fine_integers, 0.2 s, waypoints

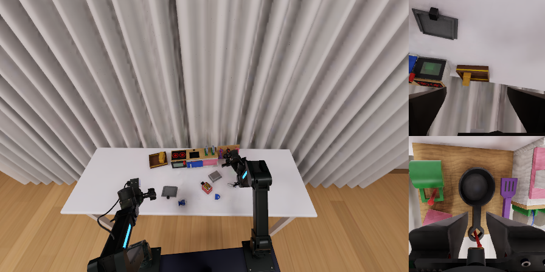R 549 -209 97, 94 27 -20, -28 96 0, 24. L 294 298 158, 74 -3 -67, -7 99 -12, 81. Camera -112 -5 1016, 68 -4 -73, -6 -100 0
54926,-20887,9724,-2546,17633,2009,2407,29367,29756,15825,-1399,23054,-1023,8147

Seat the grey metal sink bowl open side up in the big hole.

54213,-21130,9890,-2610,17635,2004,2520,30104,28240,15834,-3355,23540,-2488,8244
